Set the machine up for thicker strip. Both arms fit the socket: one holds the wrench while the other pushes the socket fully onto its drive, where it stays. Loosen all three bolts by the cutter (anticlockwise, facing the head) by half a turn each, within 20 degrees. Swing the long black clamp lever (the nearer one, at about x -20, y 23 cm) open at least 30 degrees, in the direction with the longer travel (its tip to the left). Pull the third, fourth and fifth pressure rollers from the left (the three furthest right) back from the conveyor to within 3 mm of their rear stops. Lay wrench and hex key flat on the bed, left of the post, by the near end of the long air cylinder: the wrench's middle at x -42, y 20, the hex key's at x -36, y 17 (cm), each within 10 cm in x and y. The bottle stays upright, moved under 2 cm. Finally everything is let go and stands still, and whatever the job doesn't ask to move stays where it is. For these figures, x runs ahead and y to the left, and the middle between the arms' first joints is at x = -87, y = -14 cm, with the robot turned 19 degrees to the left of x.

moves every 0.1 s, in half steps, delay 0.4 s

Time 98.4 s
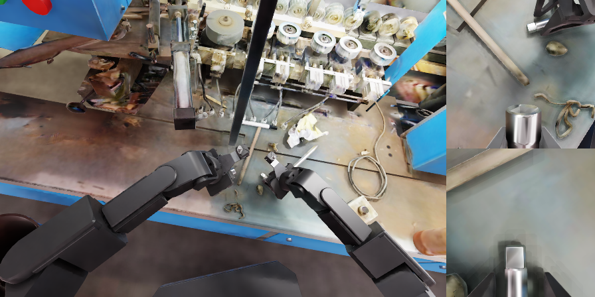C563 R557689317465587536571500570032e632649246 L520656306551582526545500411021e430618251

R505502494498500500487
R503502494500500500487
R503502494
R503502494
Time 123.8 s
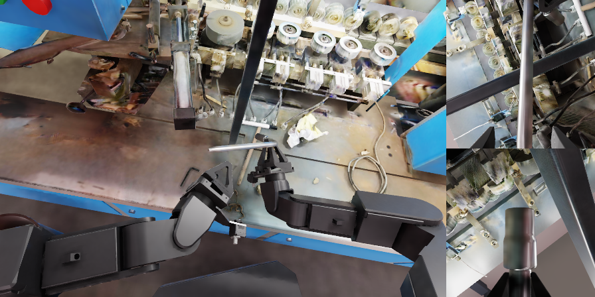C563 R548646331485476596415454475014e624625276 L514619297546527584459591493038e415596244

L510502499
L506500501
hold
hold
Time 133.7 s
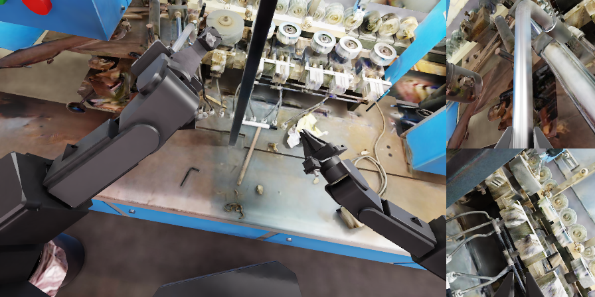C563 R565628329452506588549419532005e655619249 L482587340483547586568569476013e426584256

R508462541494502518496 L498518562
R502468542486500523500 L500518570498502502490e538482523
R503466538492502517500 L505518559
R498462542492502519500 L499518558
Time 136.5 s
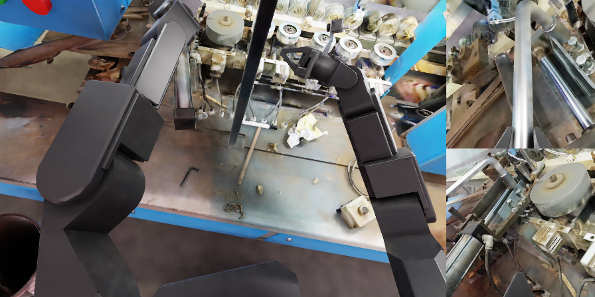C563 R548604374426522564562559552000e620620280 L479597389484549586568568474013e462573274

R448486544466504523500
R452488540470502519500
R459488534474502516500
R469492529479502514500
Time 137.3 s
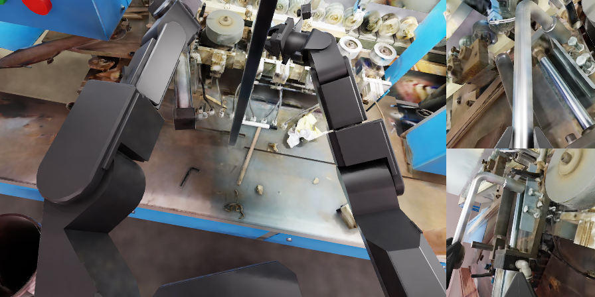C563 R531604387421527555543588518000e598611291 L480597389483549586568568474013e462573274

R475480512491500509500
R483484513491500507500
R483486513491500505500
R481484512491500507500
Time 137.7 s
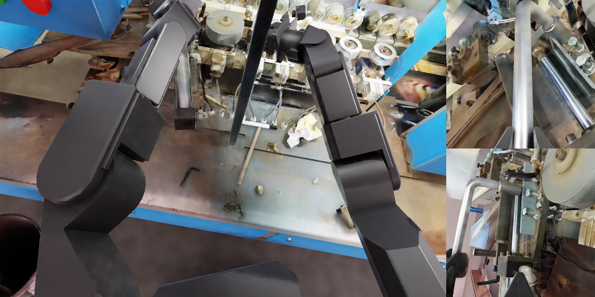C563 R529606390421528554539591510000e594608293 L480597389483549586568568474013e462573274

R481480508493500505500
R488482505
R494484503
R494482501
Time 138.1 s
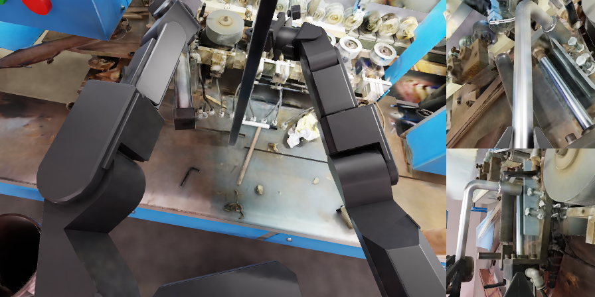C563 R526606392420529552536593504000e591604294 L480597389483549586568568474013e462573274

R494482501
R492482501
R494484503
R494490501
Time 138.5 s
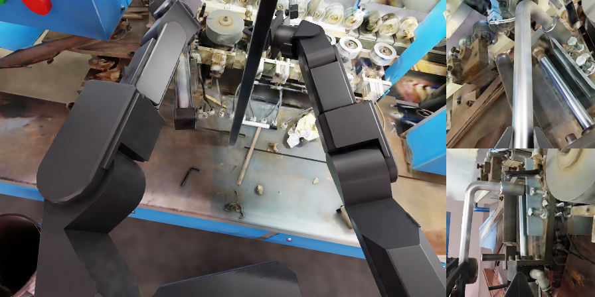C563 R525606392419529552535594502000e589602295 L480597389483549586568568474013e462573274

hold
hold
hold
L500506500
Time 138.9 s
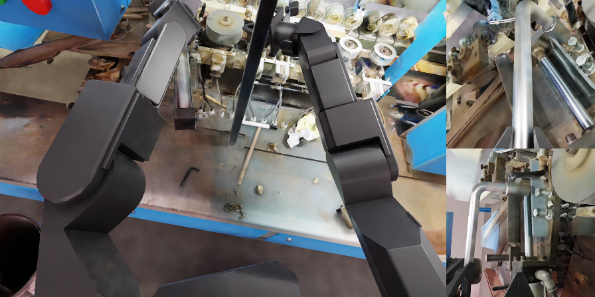C563 R524603392419528552534594502000e589601295 L480597389483549586568568474013e463573274

L502512500498500500490
L504516500
L506520501496500502490
L504518498
L502516498
L498512500
L498512500
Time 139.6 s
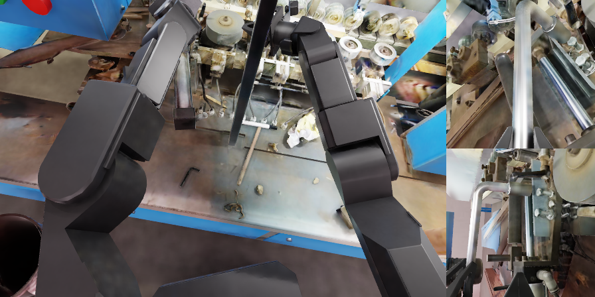C563 R524603392419528552534594502000e588601295 L480597389483549586568568474013e463573274

L498512500
L500512498
L500510498
L500504500
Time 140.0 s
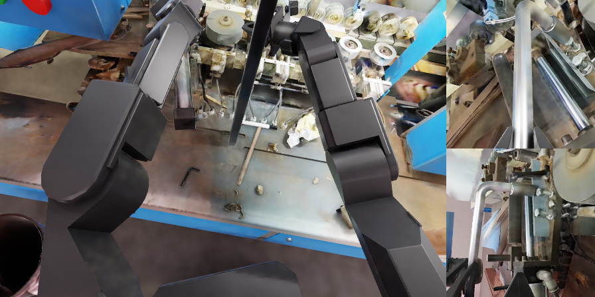C563 R524603392419528552534594502000e588601295 L480598390483549585568569474013e464573274

hold
hold
L500500500
L500504500
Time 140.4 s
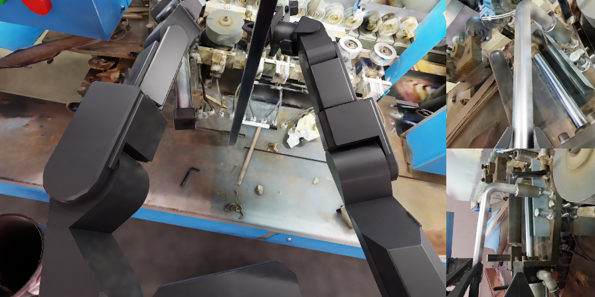C563 R524603392419528552534594502000e588601295 L480600389483550585568568473013e464574275

L500506500
L500510500
L500512500
L500514498
L500514498
L500514498
L500512498
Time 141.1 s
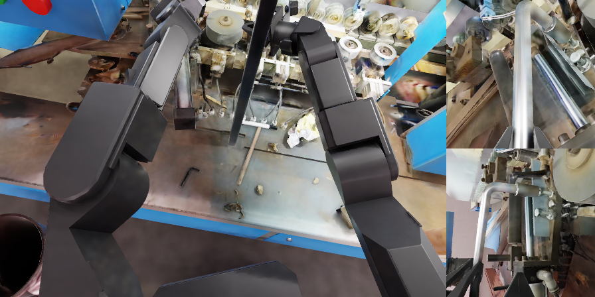C563 R524603392419528552534594502000e588601295 L480600390483550585568568474013e464574275

L498512498
L498512498
L500512498
L500506500
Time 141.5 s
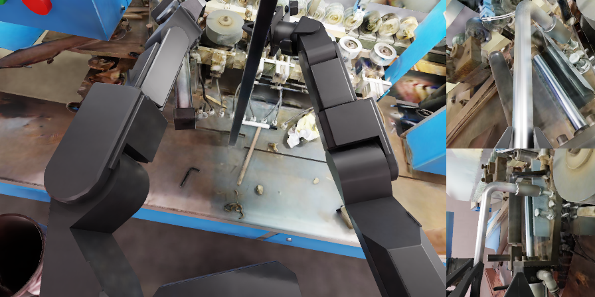C563 R524603392419528552534594502000e588601295 L480600390483549585568568474013e464575275

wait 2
L496504502500504500490
L492502501500506500490
L484502503500506500490
L480502502498506500490
L478502502498504500490
L480506502498504500490
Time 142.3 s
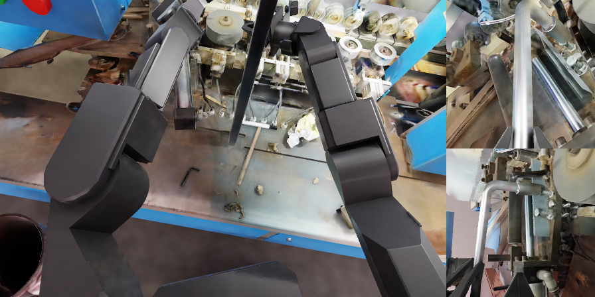C563 R524603392419528552534594502000e588601295 L481600390485549586567569473013e463575275

L476506502498504500490
L474506502498504500490
L476506502
L478506500
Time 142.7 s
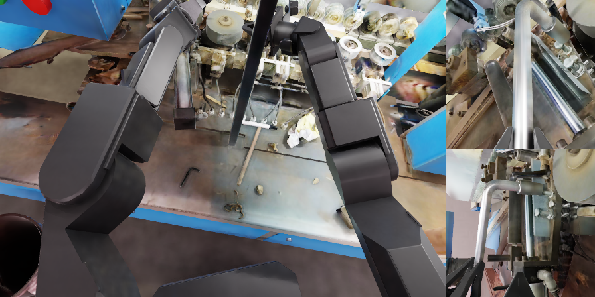C563 R524603392419528552534594502000e588601295 L481600390490549587566569469013e462574274

L480506500
L480506500
L480506500
L480506500
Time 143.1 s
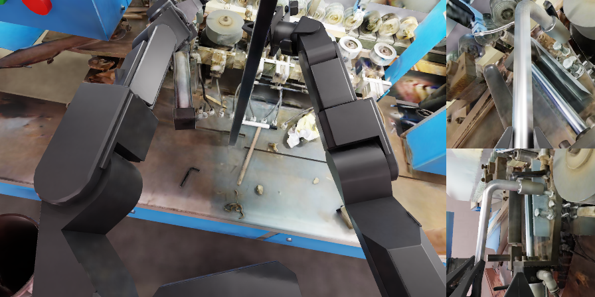C563 R524603392419528552534594502000e588601295 L480601391494548587565568466013e461574274

L482508500
L488506499
L492502499
L494500499
L496500500
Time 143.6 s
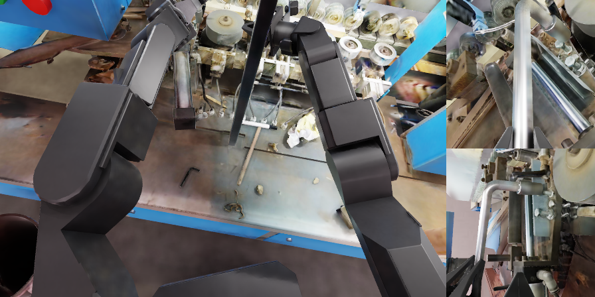C563 R524603392419528552534594502000e588601295 L479601391494549587565568466013e461574274

hold
hold
hold
hold
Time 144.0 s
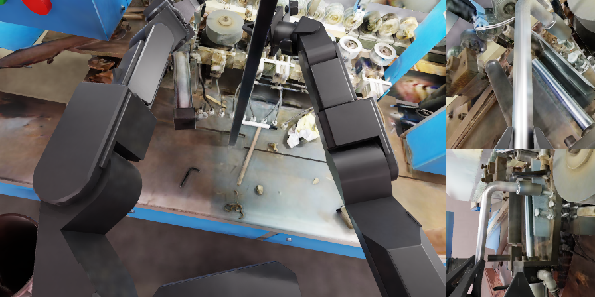C563 R524603392419528552534594502000e588601295 L478601391493549587565569467013e461574274

hold
L504494500500500504490
L506490501499500506490
L510488501497500508490
L516484501499502510490
L522478504501502510490
L522470504501502508490
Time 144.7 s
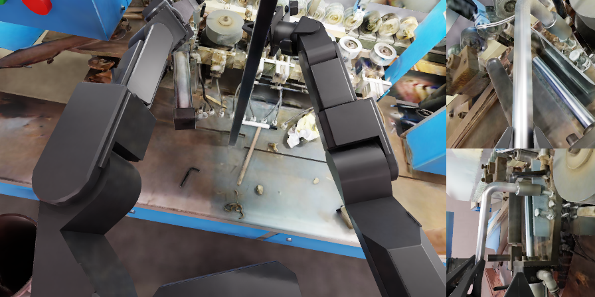C563 R524603392419528552534594502000e588601295 L477601390492549587564569467013e461574274

L522466504501502508490
L522464504501502510490
L522466504503502508490
L518470502
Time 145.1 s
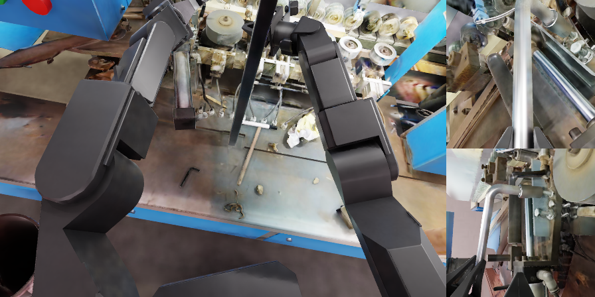C563 R524603392419528552534594502000e588601295 L477601390489551585561571465013e463572274

L518474502
L516474501
L516476501
L516476501
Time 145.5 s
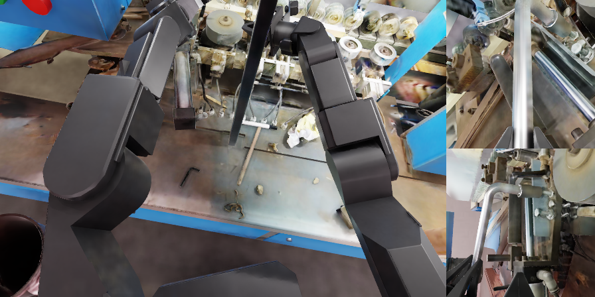C563 R524603392419528552534594502000e588601295 L478600391487552585558573464013e466570275

L514476503
L514476503
L516476501
L514478501
L514482501
L514490501
L512496501
L512498501
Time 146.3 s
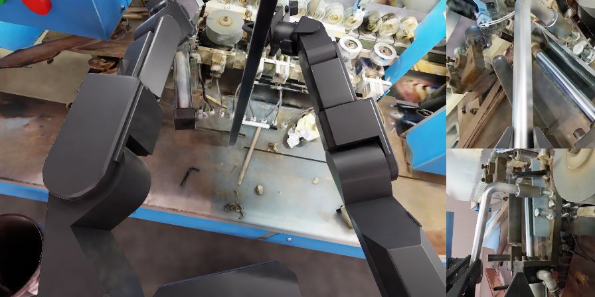C563 R524603392419528552534594502000e588601295 L478599391486551585557574465013e466570275

L510498501
L510498501
L508498501
hold
